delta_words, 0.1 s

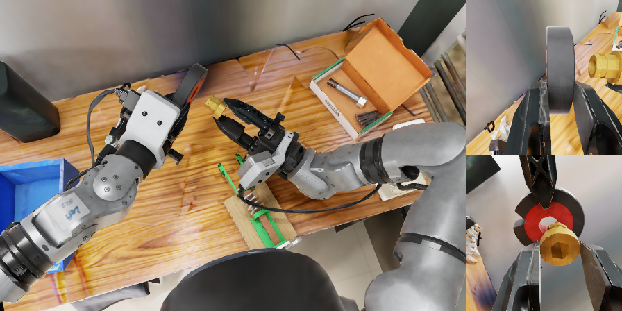R -13 520 241, -82 -24 51, 45 -83 33, 31. L -79 501 245, 39 34 85, 85 21 -48, 19. Camera 698, 0 95 31, 100 0 0

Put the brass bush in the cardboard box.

R right 2 down 5 near 4 tipnear 1 tipright 1 close 31 L left 12 up 2 away 5 tipaway 1 ccw 3 tipleft 1 close 19
